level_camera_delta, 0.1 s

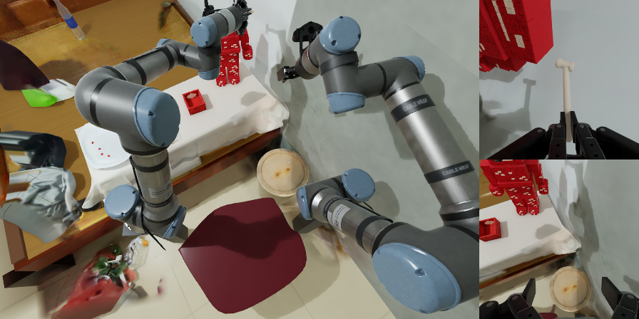R 186 616 586, -8 88 46, 99 0 16, 88. L 30 595 901, 47 33 82, -6 -91 40, 10. Camera 1007, 0 91 42, 100 0 0

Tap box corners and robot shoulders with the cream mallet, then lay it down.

R500500500500500500501 L517510504500500500490
